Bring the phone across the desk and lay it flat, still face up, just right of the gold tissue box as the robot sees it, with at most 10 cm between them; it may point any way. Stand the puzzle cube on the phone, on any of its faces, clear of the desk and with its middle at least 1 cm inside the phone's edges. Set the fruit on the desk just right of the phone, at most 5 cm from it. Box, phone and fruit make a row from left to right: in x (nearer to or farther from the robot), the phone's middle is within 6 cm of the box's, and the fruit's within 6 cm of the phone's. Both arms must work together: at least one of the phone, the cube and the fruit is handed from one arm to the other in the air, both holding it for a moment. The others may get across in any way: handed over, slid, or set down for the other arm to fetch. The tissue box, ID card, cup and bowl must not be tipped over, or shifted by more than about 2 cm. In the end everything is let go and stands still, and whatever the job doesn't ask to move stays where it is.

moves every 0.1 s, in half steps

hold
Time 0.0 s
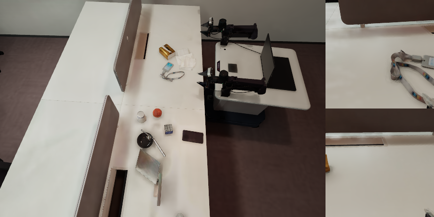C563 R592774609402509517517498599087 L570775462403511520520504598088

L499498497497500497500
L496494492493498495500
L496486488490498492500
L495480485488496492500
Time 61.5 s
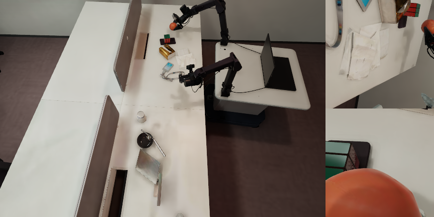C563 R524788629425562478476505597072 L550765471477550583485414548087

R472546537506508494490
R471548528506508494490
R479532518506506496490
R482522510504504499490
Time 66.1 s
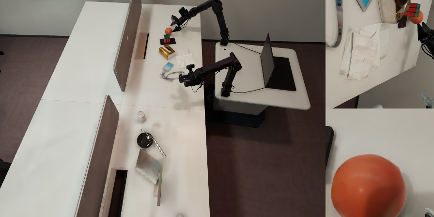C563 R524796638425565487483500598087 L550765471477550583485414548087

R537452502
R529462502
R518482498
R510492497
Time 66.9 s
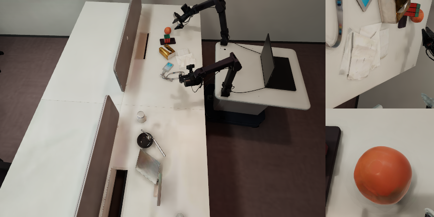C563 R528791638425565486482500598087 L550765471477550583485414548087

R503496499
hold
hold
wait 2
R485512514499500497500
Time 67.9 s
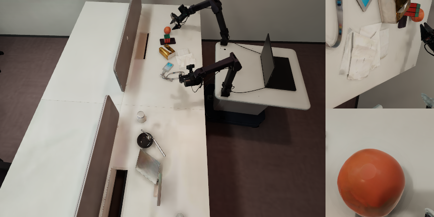C563 R522797643426566485482501598087 L550765471477550583485414548087

R455544497
R454542492
R455540495
R462534499
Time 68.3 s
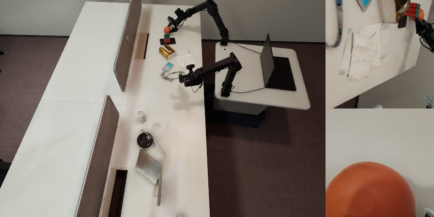C563 R514805641427566484481502598087 L550765471477550583485414548087

R468528500
R477520500
R483514500
R489508502502502501460
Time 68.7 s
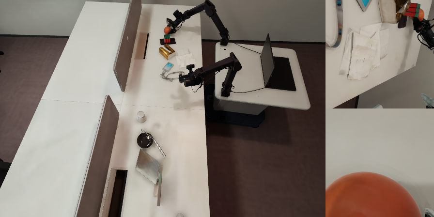C563 R511808641427566485481502598080 L550765471477550583485414548087

R492504504502502501460
R493504502502502501460
R495504502502502501460
R495504502502502501460
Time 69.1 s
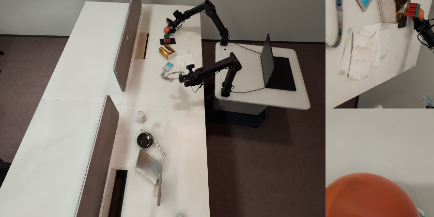C563 R511808641427566485481502598071 L550765471477550583485414548087

R495504502502502501460
R503492492
R512480483
R524482473
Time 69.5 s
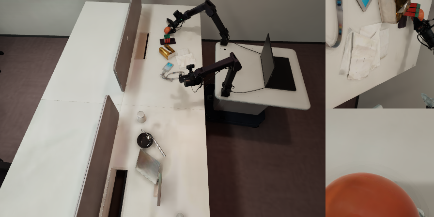C563 R512807639427567486482501598071 L550765471477550583485414548087

R531486466
R521498478
R510506491
R504506499
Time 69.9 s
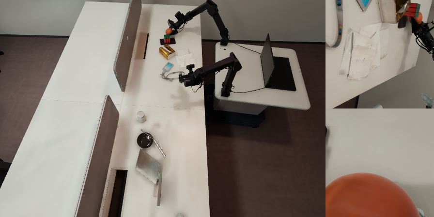C563 R516808635427567485481501598071 L550765471477550583485414548087

R503506499
R504504499500500500517
R504502501501500498517
R504502499499500497514
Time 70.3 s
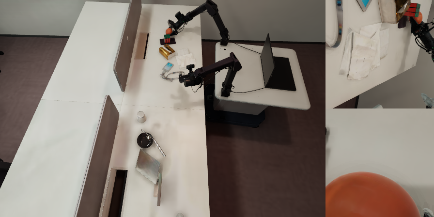C563 R516808635426566486482501598085 L550765471477550583485414548087

R504502501
hold
hold
hold
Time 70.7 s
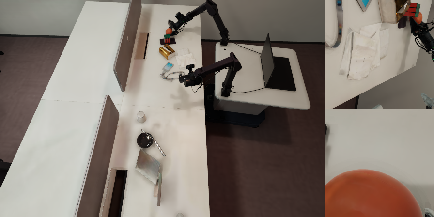C563 R516809634427567485482501598086 L550765471477550583485414548087

R516478501
R532458505
R542442508
R543438511
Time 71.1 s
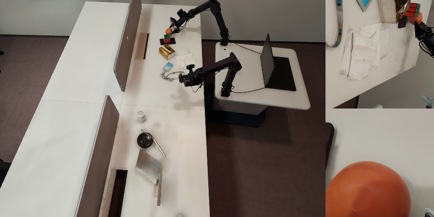C563 R521801636427566486482501598086 L550765471477550583485414548087

R546446508
R547448506
R537458504
R529468502
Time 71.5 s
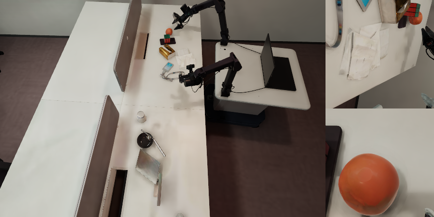C563 R528791638426566486482501598086 L550765471477550583485414548087

R518488498
R510498497
R505502498
R505500498
R505500498
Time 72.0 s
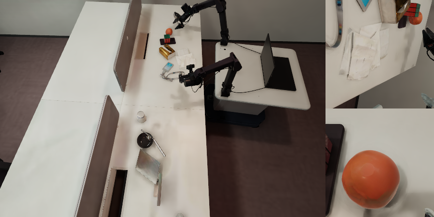C563 R529790637427567486482501598086 L550765471477550583485414548087

R503500497
R503498499
hold
hold
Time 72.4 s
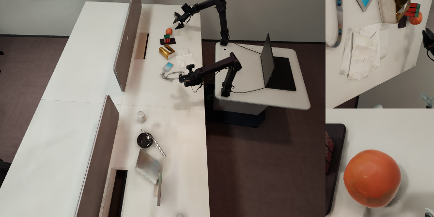C563 R530790637427566485482502598086 L550765471477550583485414548087

hold
hold
hold
hold
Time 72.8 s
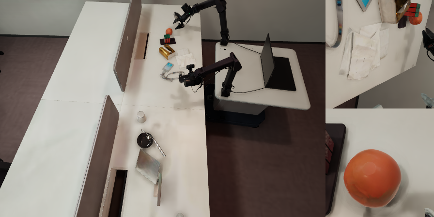C563 R530790637427566485481502598086 L550765471477550583485414548087

hold
hold
hold
hold
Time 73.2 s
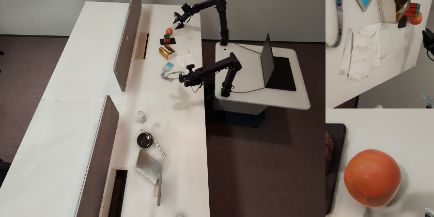C563 R530790637427566485481502598086 L550765471477550583485414548087

hold
hold
hold
hold
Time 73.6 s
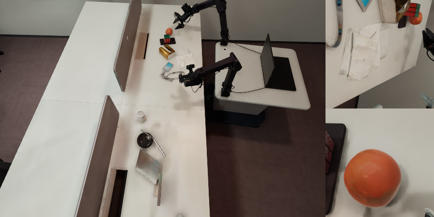C563 R530790637427566485481502598086 L550765471477550583485414548087

done
